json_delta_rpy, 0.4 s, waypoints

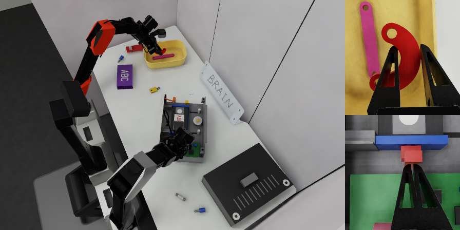R 344 -148 114, 35 61 -71, 86 -50 0, 0. L 497 373 110, 55 -22 -80, -32 -95 3, 21. Camera 107 -571 1157, 23 45 -86, 90 -45 0

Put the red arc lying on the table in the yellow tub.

{"right": {"position": {"x": 0.2, "y": 0.1, "z": 0.5}, "rotation": {"roll": 0.0, "pitch": 0.2, "yaw": 0.0}}, "left": {"position": {"x": 29.0, "y": 35.8, "z": -35.0}, "rotation": {"roll": 0.8, "pitch": 0.3, "yaw": 2.7}, "grip": 0.00}}
